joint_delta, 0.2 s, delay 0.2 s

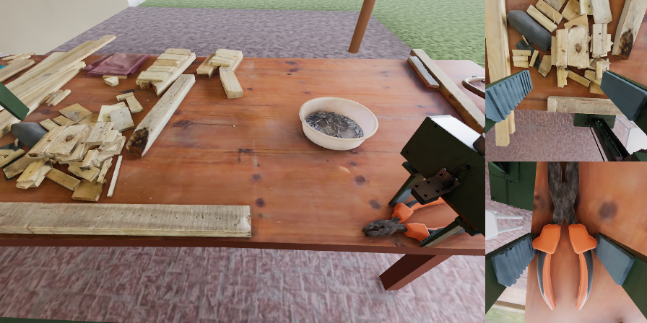R joints 43 54 -21 -118 126 77 -33, 350 -271 14, -2 9 -100, 97 25 0, 70. L joints -48 37 -6 -115 -123 110 -74, 429 410 153, 25 2 -97, 8 -100 0, 86. Torso joints 390. Base. Head 2 45. Camera 139 4 351, 70 3 -71, 4 -100 0

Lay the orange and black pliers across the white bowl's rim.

R500505500501500502503450 B500500500 E500500
